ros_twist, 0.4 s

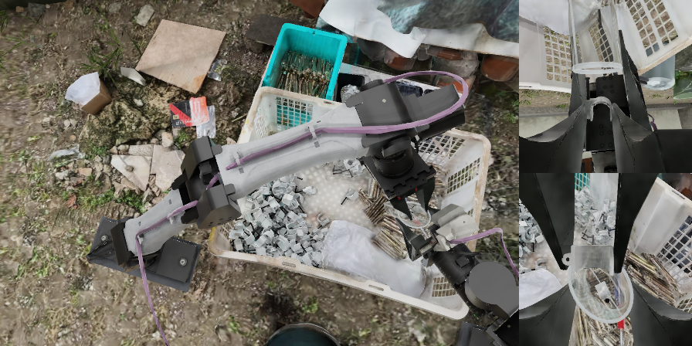R 196 -114 405, 65 71 -27, 74 -68 1, 46. L 199 -104 470, -25 -35 -90, 68 -73 9, 24. Camera 58 16 1224, 17 18 -97, 27 -95 -13

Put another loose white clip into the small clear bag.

right_twist: {linear: {x: 0.000, y: 0.000, z: 0.000}, angular: {x: 0.00, y: 0.00, z: 0.00}}
right_gripper: {position: 0.045}
left_twist: {linear: {x: 0.000, y: 0.000, z: -0.017}, angular: {x: 0.03, y: 0.02, z: 0.01}}
left_gripper: {position: 0.020}
